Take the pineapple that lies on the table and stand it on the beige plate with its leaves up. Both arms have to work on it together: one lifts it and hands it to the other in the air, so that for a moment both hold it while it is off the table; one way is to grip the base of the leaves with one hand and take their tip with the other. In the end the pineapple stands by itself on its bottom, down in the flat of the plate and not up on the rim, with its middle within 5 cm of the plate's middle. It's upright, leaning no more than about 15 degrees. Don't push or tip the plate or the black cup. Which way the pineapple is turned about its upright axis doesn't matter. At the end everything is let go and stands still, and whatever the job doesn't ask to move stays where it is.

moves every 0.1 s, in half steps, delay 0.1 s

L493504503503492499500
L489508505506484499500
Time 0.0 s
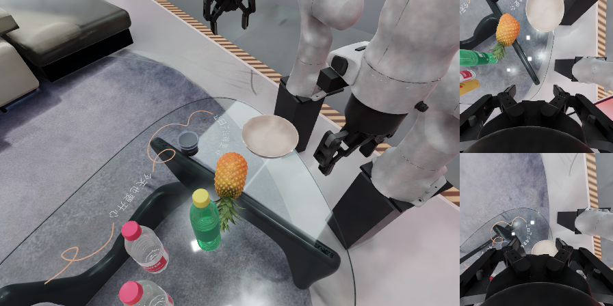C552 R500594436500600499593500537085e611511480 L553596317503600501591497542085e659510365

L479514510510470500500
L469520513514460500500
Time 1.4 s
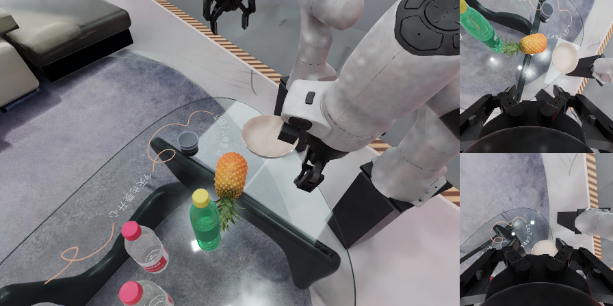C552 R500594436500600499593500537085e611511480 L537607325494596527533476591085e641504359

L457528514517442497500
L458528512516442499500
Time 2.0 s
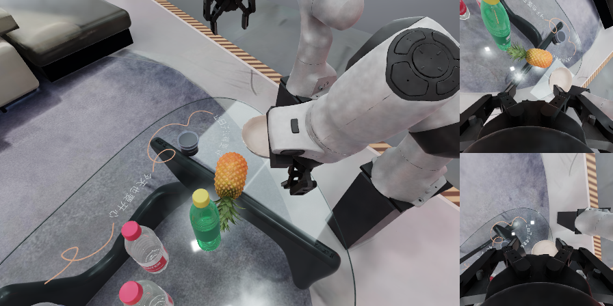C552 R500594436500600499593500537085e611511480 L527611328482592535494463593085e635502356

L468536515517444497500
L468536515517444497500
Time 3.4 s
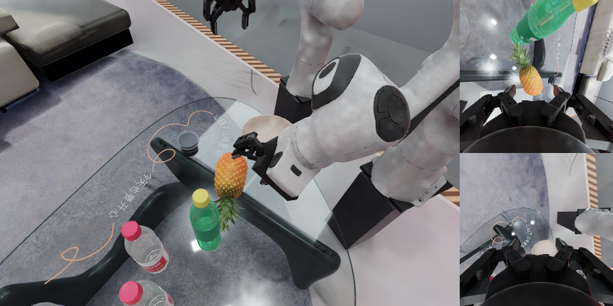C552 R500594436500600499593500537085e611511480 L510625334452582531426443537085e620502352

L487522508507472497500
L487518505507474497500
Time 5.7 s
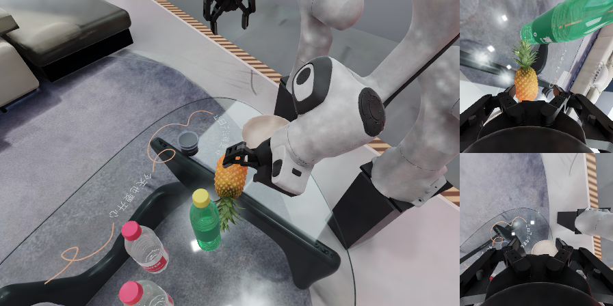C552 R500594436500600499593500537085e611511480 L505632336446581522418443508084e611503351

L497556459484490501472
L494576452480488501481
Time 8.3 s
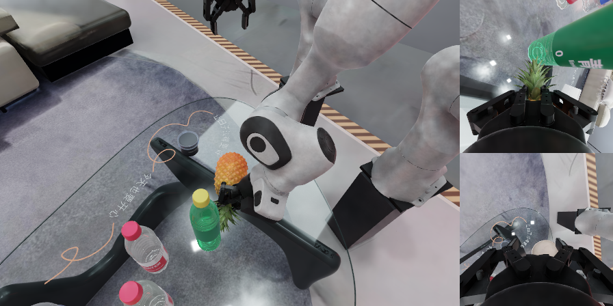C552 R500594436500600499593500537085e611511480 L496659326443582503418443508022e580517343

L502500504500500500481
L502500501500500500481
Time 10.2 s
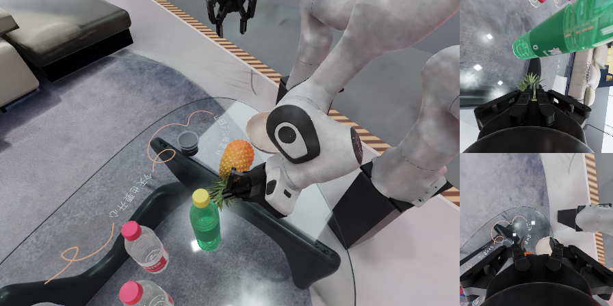C552 R502593431499600500595501532058e612511480 L498644330428568513436427525001e595508345

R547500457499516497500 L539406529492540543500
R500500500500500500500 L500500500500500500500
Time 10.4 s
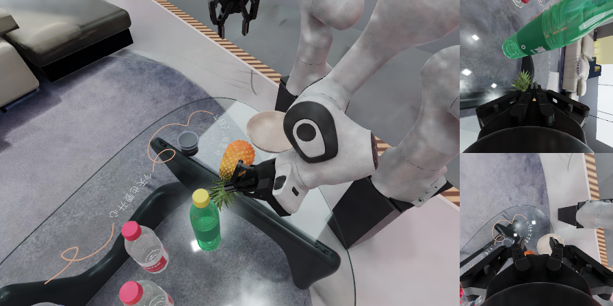C552 R503593429498600500595502530058e612511480 L499639331424562518444423530002e600507345

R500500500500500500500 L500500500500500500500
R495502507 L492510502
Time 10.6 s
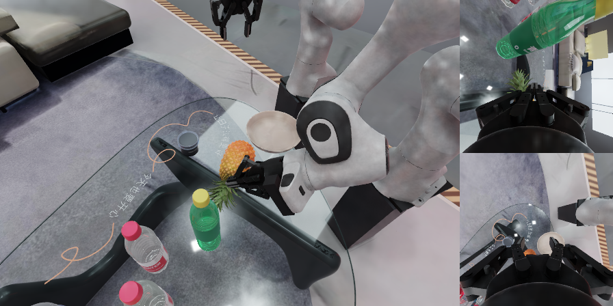C552 R504592427498600500596502529058e613511480 L500637331422559519448421532002e603505345

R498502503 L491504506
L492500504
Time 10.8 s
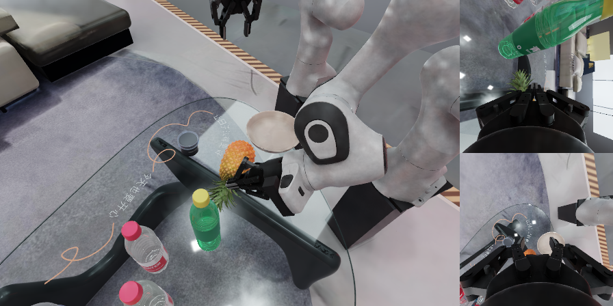C552 R504592428498600499596502529058e613511480 L500638331422560519447421531002e602506345

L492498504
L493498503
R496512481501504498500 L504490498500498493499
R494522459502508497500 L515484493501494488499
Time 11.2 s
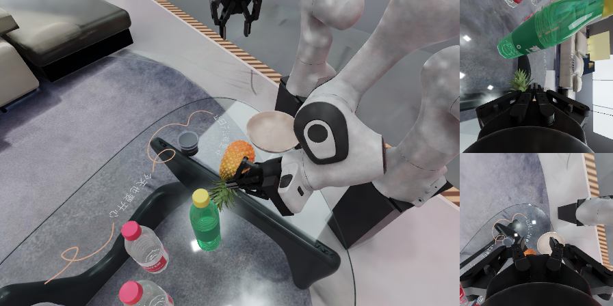C552 R504592428498600499596502529058e612511480 L500638332422560519447421531002e602506345

R490534433503514495500 L528476483502490479540
R490544411503520492500 L539464478501488477540
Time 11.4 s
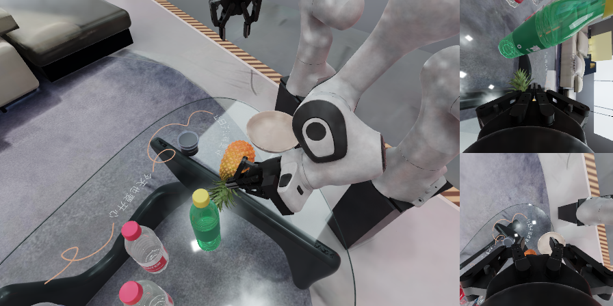C552 R504593426498600500596502528058e611511479 L500638332424562518444423530003e603506346

R491544404501520491500 L542456478500488476540
R489546398501522491500 L544452479499486477540
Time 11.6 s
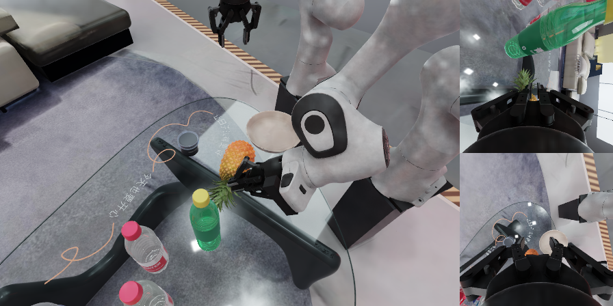C552 R503596421499600501597501524058e608509477 L503637330427566517439426529017e605505346

R488546397501524491500 L547452481501486477536
R488546393500524490500 L552456484501486477528
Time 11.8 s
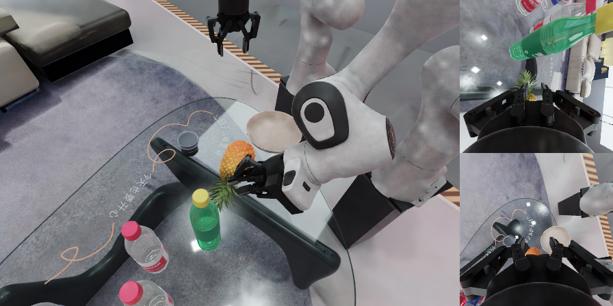C552 R503599415500600502598500520058e603507474 L504634328430570515434430527035e608504347

R492534417500520490500 L546466490501490481519
R491536414500520490500 L550466491500488483510
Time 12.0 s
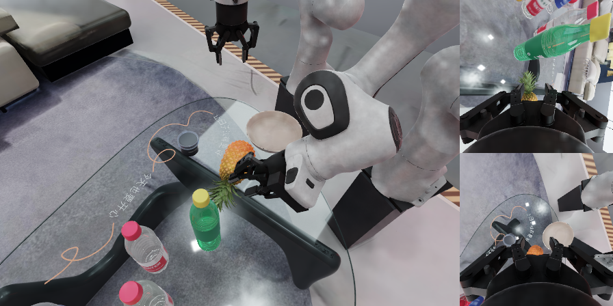C552 R502602409501600502599499515058e598505470 L506632326434574513430433525053e611503349

R490536411500522490500 L553466490501488481500
R491542399498524492500 L556462485500486478500
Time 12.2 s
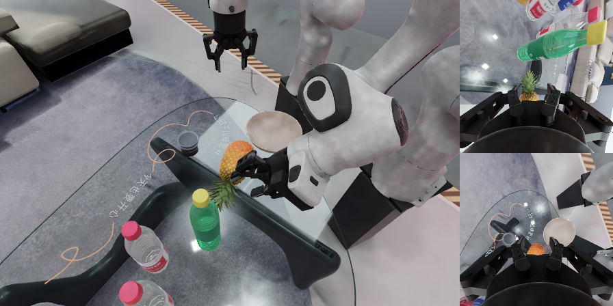C552 R501605405503600503599497512058e593504468 L508630326437577512427436523059e614503349

R494534416500518493500 L548466489499488484500
R494538413500520493500 L550462488499486484500
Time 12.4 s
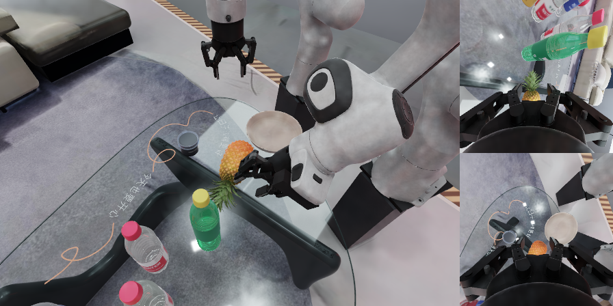C552 R500607399504600503600496507058e588503465 L511629324441580511423440521058e617502350

R492540409500522490500 L552462487500486483500
R490542401500524490500 L555460484499484480500
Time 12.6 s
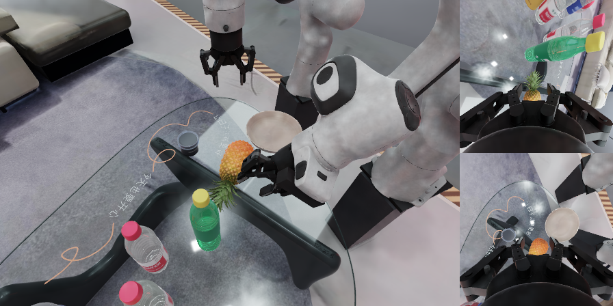C552 R500610394505600503600495503058e583502462 L513627324444582510420443519058e621502351

R493536418500518493500 L549466485497486486500
R491538414501518491500 L551464486499486484500
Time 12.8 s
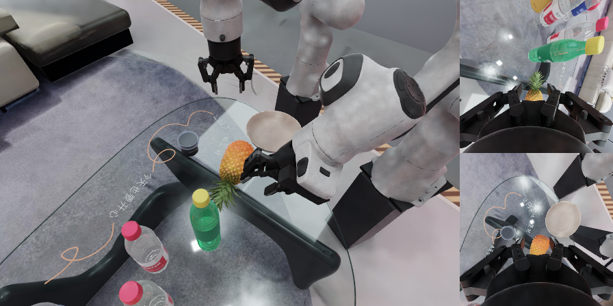C552 R499612388507600503600493499058e579502459 L515625322449585509416448517058e624502352

R490542411501520491500 L553464486500486483500
R489544403503522492500 L556460482499486480500
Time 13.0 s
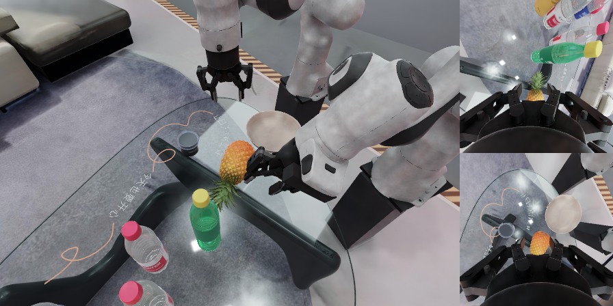C552 R499614383509600502600491495058e573503456 L517623322452587508414451515058e628502354

R491538421503518495500 L547466484497488486500
R490540418503518495500 L550464483497486483500
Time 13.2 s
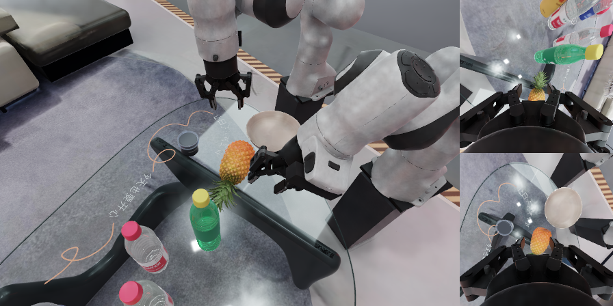C552 R499617378510599502599490491058e568503454 L519621321456589507412455513058e631502357

R488544414502520494500 L553462483496484481500
R488542412502520494500 L554462481497484479500
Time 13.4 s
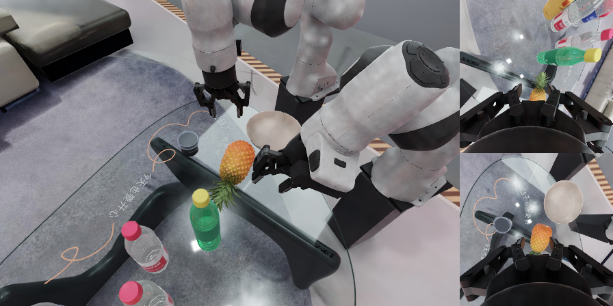C552 R498620372512599502598489486058e562505450 L522618320460592507409460510058e635503361

R488548404503522492500 L556452475497482476500
R486552401505522493500 L554446471496480473500
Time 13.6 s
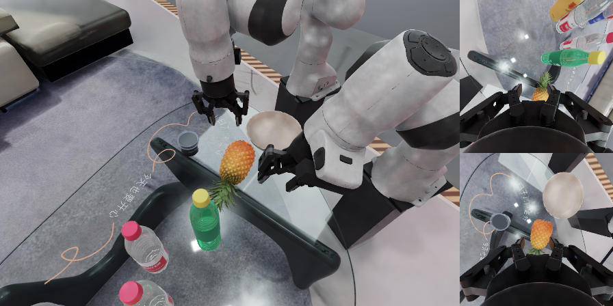C552 R497622368513599502598488483058e559506448 L525617319464593506407464508058e637504364

R488546414503520495500 L542450473494482477500
R488548412503520495500 L542446473494482477500
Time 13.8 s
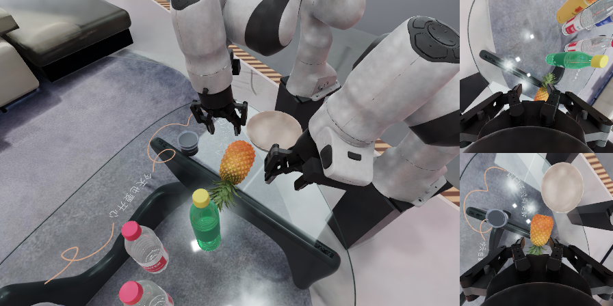C552 R497625362514599502597487478058e554508445 L528614318470595506405470504058e639504368

R488550412502520494500 L542446473494480474500
R490538430503516495500 L536458476495484479500
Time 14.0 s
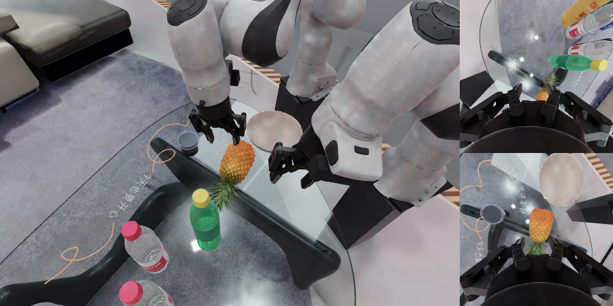C552 R496628357516599502595486474058e549511442 L531611317475597505403475501058e640505370

R489538432503516495500 L534456475494484481500
R490536437502516497500 L533458477494484481500
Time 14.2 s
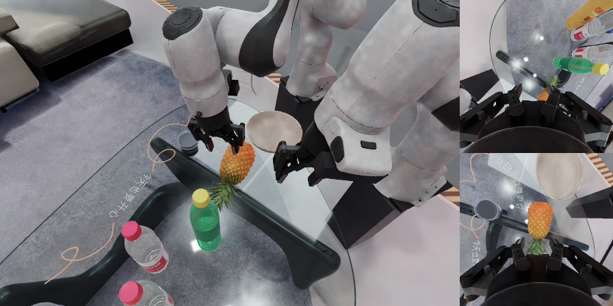C552 R496631353517599502594484471058e545513439 L533608316480598505402480498058e640506372

R492530448502514497500 L529466479492486483500
R492528451502512497500 L527464478492486483500
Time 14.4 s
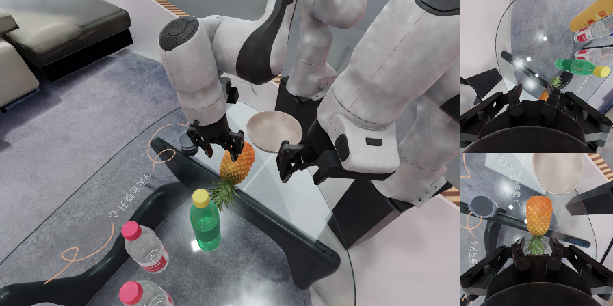C552 R495633349518598502593484468058e543515436 L535606315484599504401484496058e640506373

R492526456504510498500 L526466479494488484500
R492524458504510498500 L526468479494488484500
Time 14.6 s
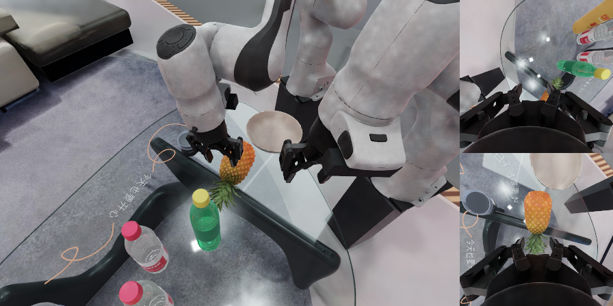C552 R495635346519598501592483466058e541517435 L536604314488599504401488494058e640506374

R493522464504510498500 L525470478493488485500e491506523
R497520469504508498500 L522472479493488485500
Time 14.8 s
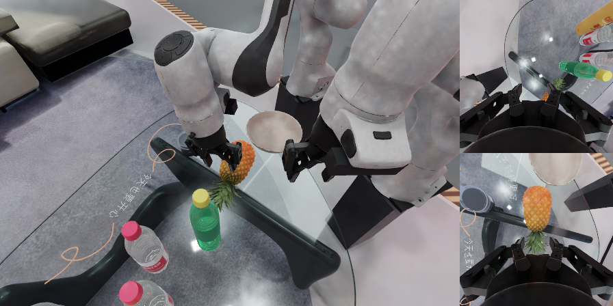C552 R494636344519598501592482464058e539519433 L538602314491599505401491492058e639506375

R496518473503506499500 L521474480492490487500
R497514479503506499500 L518478484492490490500
